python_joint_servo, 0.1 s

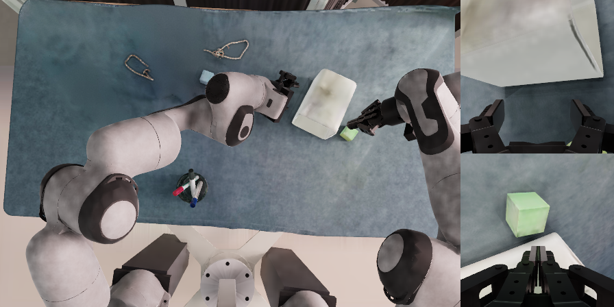R joints -24 41 7 -95 26 108 41, 578 -319 77, -23 58 -78, -83 30 47, 1. L joints 16 56 -46 -106 7 172 57, 638 -122 74, 20 -61 -77, -84 29 -45, 64. Camera 365 20 1170, 8 1 -100, 12 -99 0
right.servo_j([-0.411, 0.717, 0.127, -1.657, 0.448, 1.881, 0.708])
right.gripper.move(0.001)
left.servo_j([0.283, 0.979, -0.796, -1.845, 0.128, 2.993, 1.000])
left.gripper.move(0.064)

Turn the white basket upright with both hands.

right.servo_j([-0.411, 0.719, 0.127, -1.647, 0.447, 1.864, 0.717])
right.gripper.move(0.000)
left.servo_j([0.284, 0.989, -0.803, -1.838, 0.130, 2.992, 1.008])
